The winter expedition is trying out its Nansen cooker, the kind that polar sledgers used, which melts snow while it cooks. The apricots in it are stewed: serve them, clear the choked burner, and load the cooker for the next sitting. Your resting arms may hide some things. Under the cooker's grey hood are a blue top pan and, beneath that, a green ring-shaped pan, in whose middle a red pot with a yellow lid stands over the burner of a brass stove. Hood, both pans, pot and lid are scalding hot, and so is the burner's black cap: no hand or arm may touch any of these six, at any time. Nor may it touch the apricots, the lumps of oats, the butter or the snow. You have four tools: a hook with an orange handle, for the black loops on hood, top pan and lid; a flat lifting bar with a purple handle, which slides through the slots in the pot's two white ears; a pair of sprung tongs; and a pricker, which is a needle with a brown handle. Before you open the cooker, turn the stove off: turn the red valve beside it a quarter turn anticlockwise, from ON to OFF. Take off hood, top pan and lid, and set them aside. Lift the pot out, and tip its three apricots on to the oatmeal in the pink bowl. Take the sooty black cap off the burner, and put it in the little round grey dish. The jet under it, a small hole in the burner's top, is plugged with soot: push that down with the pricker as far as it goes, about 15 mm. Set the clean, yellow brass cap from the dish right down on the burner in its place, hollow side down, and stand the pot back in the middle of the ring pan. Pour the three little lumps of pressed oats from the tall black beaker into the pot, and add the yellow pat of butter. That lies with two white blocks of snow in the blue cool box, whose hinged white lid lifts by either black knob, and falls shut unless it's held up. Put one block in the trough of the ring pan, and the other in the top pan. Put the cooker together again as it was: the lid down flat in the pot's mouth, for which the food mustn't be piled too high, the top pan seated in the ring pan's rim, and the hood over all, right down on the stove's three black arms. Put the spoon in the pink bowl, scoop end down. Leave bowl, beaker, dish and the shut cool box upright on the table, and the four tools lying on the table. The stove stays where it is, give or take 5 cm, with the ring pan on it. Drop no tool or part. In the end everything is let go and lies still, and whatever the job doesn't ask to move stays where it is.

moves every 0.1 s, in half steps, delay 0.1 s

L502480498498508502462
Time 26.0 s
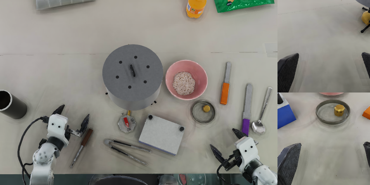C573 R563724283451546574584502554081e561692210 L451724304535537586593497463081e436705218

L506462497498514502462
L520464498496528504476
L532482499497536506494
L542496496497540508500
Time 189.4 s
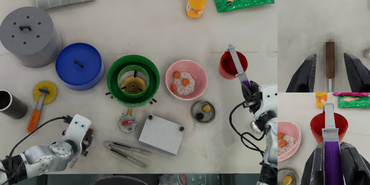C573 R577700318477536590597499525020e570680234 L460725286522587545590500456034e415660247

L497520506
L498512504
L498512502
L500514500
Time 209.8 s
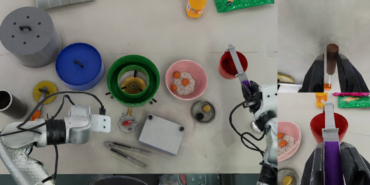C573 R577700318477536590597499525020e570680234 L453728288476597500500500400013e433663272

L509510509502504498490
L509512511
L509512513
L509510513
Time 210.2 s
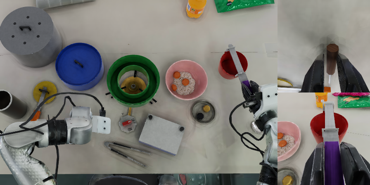C573 R577700318477536590597499525020e570680234 L452730288475597499500499400013e433664273

L509504513
L509502511
L509500511504502496518
L509500511504502496518
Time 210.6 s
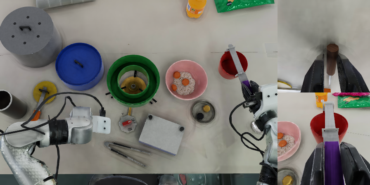C573 R577700318477536590597499525020e570680234 L452731288475597499500499400015e433665273

L509500509504502496513
L511498511
L509496509
L505496506
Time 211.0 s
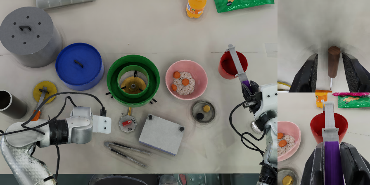C573 R577700318477536590597499525020e570680234 L453732289476597500499500400030e433665273

L502496504
L502498504
L500498502
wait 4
L504466500
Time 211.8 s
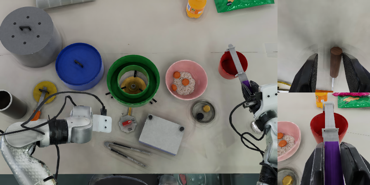C573 R577700318477536590597499525020e570680234 L453731290477597501499501400030e433664273

L506432499
L515434486495504488517
L519456474487506477517
L529484471486510465508
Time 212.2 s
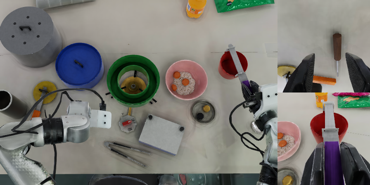C573 R577700318477536590597499525020e570680234 L454721291480598504499503400042e432659271

L540496476487514457500
L541506473487516455500
L544504477489516453500
L542504477489514453500
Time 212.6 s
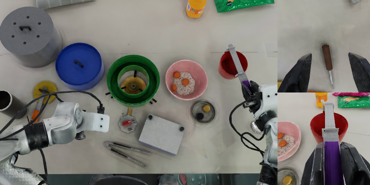C573 R577700318477536590597499525020e570680234 L459720287504600497493497400046e425658265

L542502481491514453500
L542502481491514453500
L542500481491512453500
L540500482491512453500
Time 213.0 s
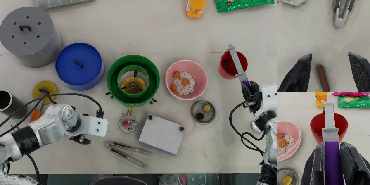C573 R577700318477536590597499525020e570680234 L465721283530595490484495401046e421660260

L540498482491512453500
L538498482491510453500
L538496484491510451500
L538496484491510451500
